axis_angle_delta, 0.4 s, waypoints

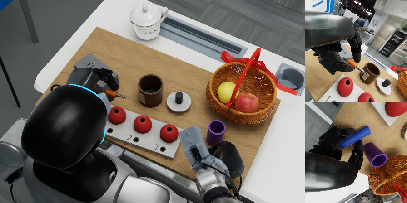R 278 -164 75, 12 46 -88, 97 -25 1, 21, tips 13 73 133, 9 99 126, -39 46 65. L 294 119 162, 44 -48 -76, -89 -12 -44, 15, tips 1 -72 122, 5 -99 123, -41 -44 58. Camera -313 -317 1216, 50 26 -83, 46 -89 0

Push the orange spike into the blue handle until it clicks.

right position: -0.4 0.9 4.3; rotation: 0.65 0.74 -0.16 0.1; gripper: 0.0
left position: 1.6 -6.5 4.1; rotation: 0.19 -0.86 -0.47 20.1; gripper: 0.0
